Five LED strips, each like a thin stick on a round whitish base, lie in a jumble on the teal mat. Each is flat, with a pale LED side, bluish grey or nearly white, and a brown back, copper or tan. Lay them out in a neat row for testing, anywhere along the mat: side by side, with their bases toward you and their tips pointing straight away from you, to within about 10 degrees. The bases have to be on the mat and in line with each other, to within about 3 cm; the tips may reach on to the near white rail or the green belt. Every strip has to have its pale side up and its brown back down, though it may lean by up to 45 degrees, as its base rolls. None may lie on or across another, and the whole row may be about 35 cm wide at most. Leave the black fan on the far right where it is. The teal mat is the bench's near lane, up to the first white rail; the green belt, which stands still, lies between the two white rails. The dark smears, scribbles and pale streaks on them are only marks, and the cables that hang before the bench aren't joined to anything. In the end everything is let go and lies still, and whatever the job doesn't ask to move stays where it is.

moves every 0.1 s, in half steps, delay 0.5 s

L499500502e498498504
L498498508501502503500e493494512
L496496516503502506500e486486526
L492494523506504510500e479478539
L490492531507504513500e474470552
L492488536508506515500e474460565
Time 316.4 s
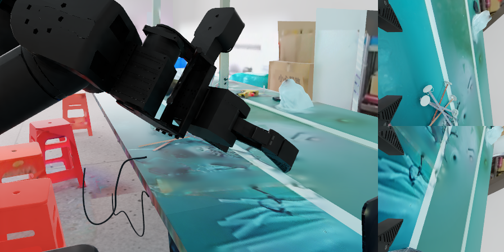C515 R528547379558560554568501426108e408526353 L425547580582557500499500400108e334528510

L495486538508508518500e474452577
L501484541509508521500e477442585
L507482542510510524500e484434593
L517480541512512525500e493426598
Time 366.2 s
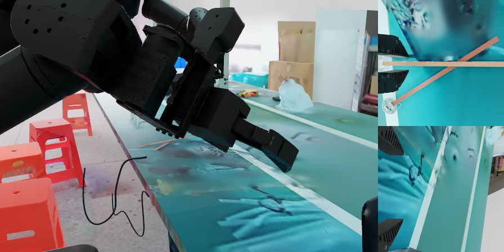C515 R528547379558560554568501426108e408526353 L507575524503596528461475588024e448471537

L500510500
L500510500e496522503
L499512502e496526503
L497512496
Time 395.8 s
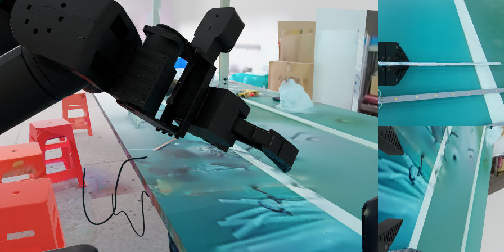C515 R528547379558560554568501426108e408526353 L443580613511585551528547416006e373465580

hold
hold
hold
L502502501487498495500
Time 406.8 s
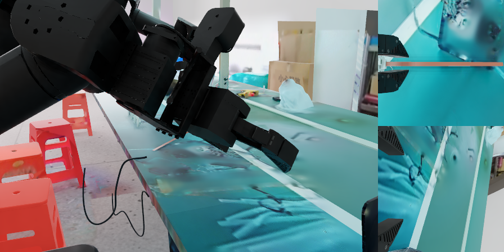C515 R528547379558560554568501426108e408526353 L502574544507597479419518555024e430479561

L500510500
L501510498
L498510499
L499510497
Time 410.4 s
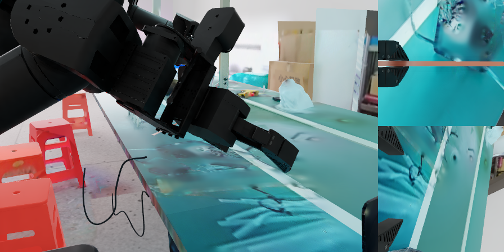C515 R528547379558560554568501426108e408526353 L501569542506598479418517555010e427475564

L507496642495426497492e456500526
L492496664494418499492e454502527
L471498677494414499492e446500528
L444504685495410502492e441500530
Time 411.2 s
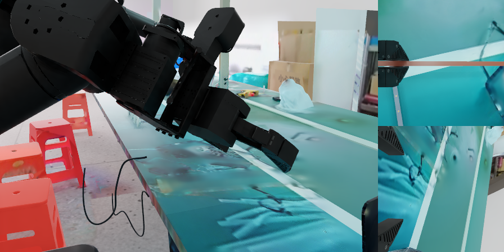C515 R528547379558560554568501426108e408526353 L504568584527595486407523473010e414476572

L351514617488422509492e445500514
L347518595490428510492e447500510
L351518570489434512492e450500509
L371514546488446509492e458500507
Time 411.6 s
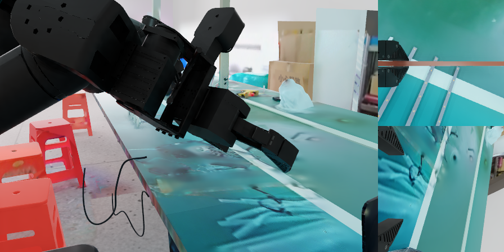C515 R528547379558560554568501426108e408526353 L483570620527596499442516420010e402476577

L397510531490456506492e466500504
L420508518494468506492e474500502
L454504509495482504492e486500501
L485500503497494501492e496500500
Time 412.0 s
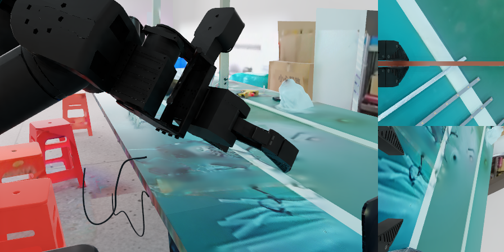C515 R528547379558560554568501426108e408526353 L453574639519598503490505401010e391476579

hold
hold
hold
hold
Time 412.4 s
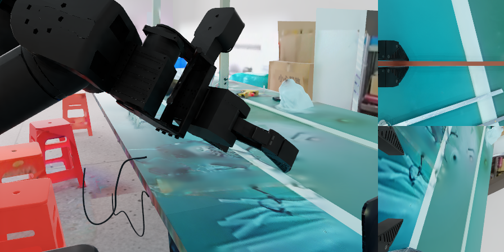C515 R528547379558560554568501426108e408526353 L436575643514599502513500401010e386476580

L500504500
L500510500
L498512499
L497512501
L500510500
L500510500
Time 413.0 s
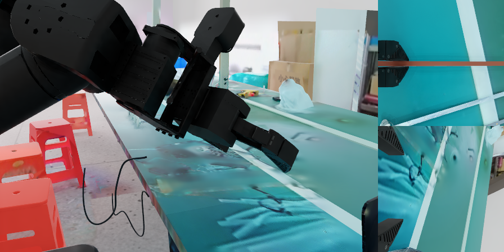C515 R528547379558560554568501426108e408526353 L436575643515599502514500401010e385476580

L500510500
L500510500
L500510500
L500510500
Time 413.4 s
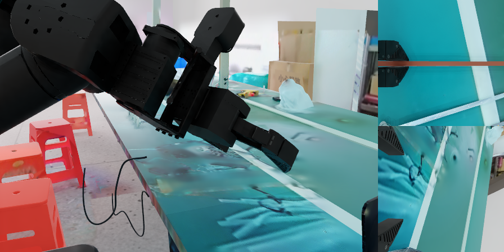C515 R528547379558560554568501426108e408526353 L436577643515599502514500401010e386477580

L500510500
L500510500
L500510500
L500506500
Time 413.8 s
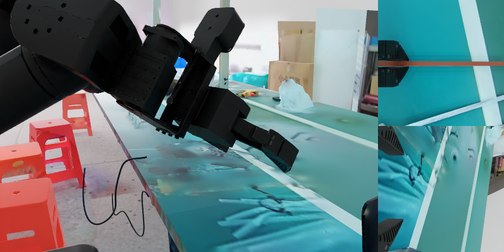C515 R528547379558560554568501426108e408526353 L436579643515599502514500401010e387478580

hold
hold
hold
hold
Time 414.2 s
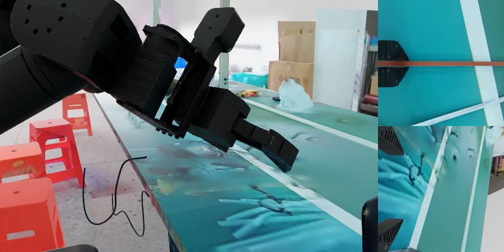C515 R528547379558560554568501426108e408526353 L436581643515599502514500401010e388479579

L502500501500500500514
L502500501500500500511
L501500498500500500508
hold
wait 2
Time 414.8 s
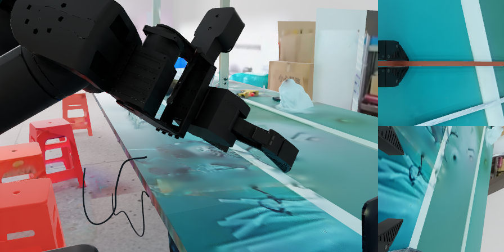C515 R528547379558560554568501426108e408526353 L436581643515599502514500401010e388479579

hold
L501500489500496500500
L503502477500492500500
L508502468500490500500
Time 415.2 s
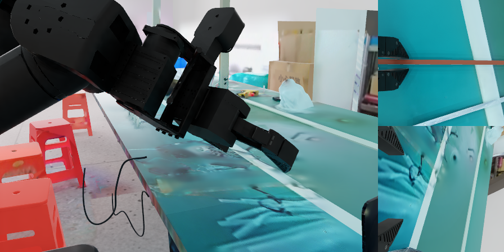C515 R528547379558560554568501426108e408526353 L436582643515599502513500401019e388479579

L511500467499490502500
L509500466497492501500
L508500472498494499500
L507500474500492500500
L511500472500490500500
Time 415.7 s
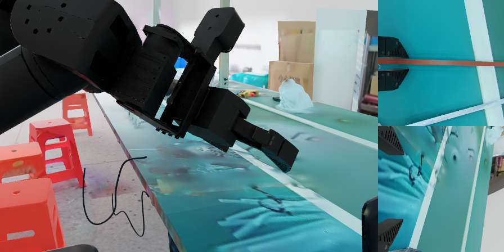C515 R528547379558560554568501426108e408526353 L436582641514599503518501402019e385478580

L514500469500490500500
L512500470500490500500
L510498469498490499500
L506498480498494499500
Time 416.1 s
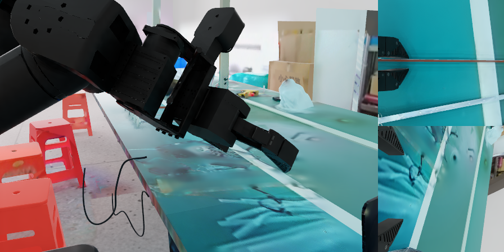C515 R528547379558560554568501426108e408526353 L437582635513599504526500403019e382476580

L503500495
L501500503
L496478503
L496456500
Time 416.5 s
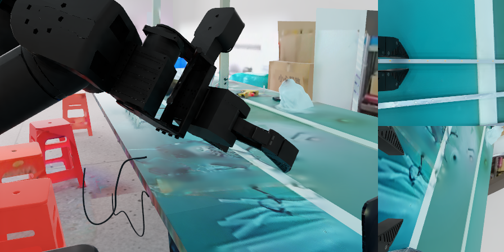C515 R528547379558560554568501426108e408526353 L439582630513599505533500405019e380476580

L503420499
L508398498
L513384500
L512384499
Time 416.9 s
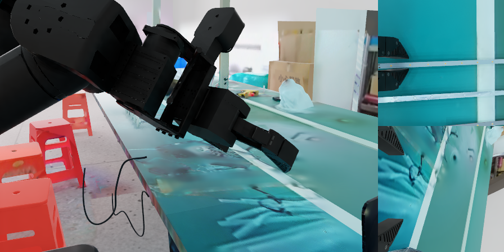C515 R528547379558560554568501426108e408526353 L439581628512599504534500406019e378475580

L509430500
L509474500
hold
hold
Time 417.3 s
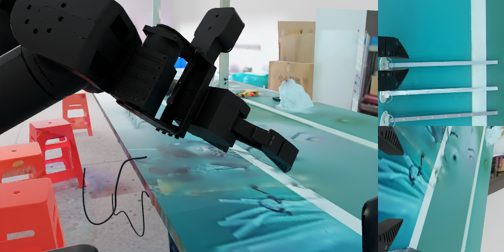C515 R528547379558560554568501426108e408526353 L438563628511599504534500406019e374471580

hold
hold
hold
hold
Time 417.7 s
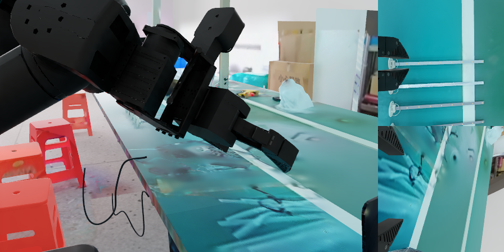C515 R528547379558560554568501426108e408526353 L439554628513599504534500406019e373469580

hold
hold
hold
hold
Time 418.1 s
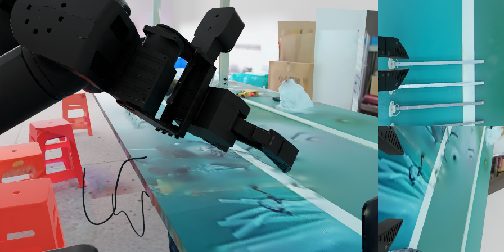C515 R528547379558560554568501426108e408526353 L439554629513599504534500406019e373469580

hold
hold
hold
hold
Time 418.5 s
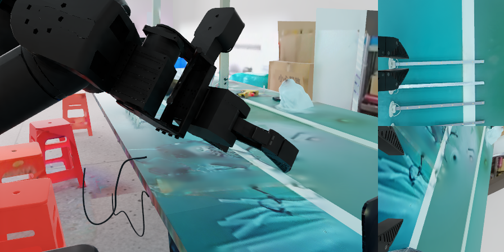C515 R528547379558560554568501426108e408526353 L439554628513599504534500406019e373469580

done
